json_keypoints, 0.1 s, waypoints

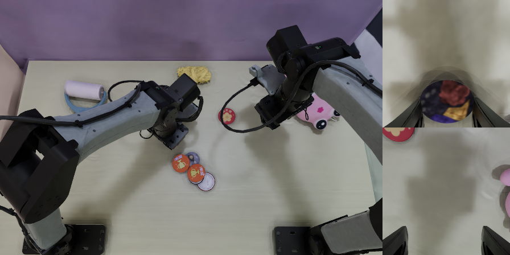R 296 -209 122, -1 0 -100, 56 -83 -1, 64. L 270 60 17, 0 -1 -100, -64 -77 1, 43. Camera 63 -12 744, 30 1 -95, 1 -100 -1
{"right": {"points": [296.7, -209.4, 242.2, 272.1, -173.9, 122.5, 319.0, -243.9, 121.8]}, "left": {"points": [269.7, 62.2, 137.3, 249.9, 36.2, 17.6, 290.4, 84.6, 17.0]}}

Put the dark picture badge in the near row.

{"right": {"points": [297.9, -208.0, 242.0, 272.7, -172.5, 122.4, 319.4, -243.6, 121.7]}, "left": {"points": [268.0, 64.2, 135.8, 250.0, 40.5, 16.0, 287.2, 84.9, 15.6]}}
